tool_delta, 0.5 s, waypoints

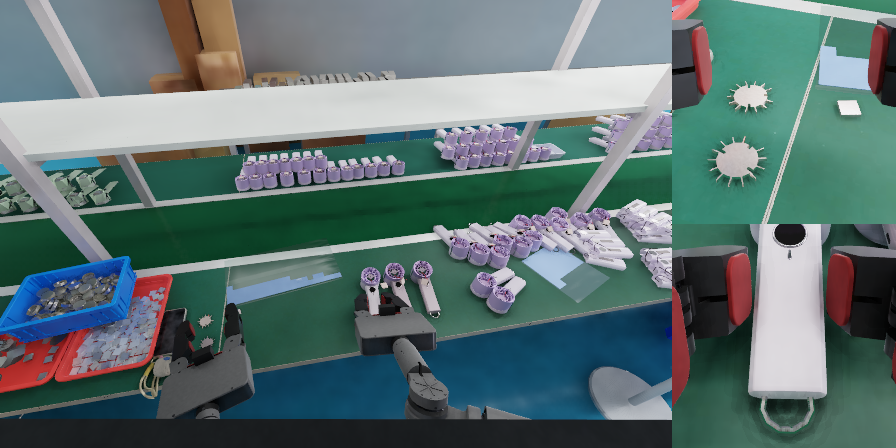R 119 813 522, -7 61 79, 100 1 8, 52. L -358 748 416, -36 34 87, 92 -1 39, 106. Base. Camera 847, 0 68 74, 100 0 0

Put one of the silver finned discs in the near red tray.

R522500484500500500510 L478491503493511505500 B500500500
